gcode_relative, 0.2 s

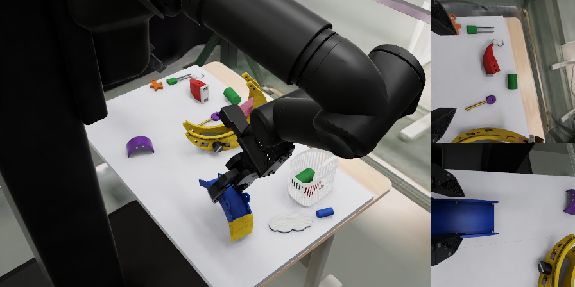R 132 -182 90, -16 38 -91, 98 -4 -19, 61. L 244 267 177, 56 -15 -82, -25 -97 0, 107. Camera -320 -720 898, 45 58 -68, 79 -61 0

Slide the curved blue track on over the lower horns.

T1 G91 G1 X5.1 Y11.0 Z4.6 A4.8 B3.4 C-5.2 S19.8
T2 G91 G1 X0.0 Y0.0 Z0.0 A0.0 B0.0 C0.0 S107.9
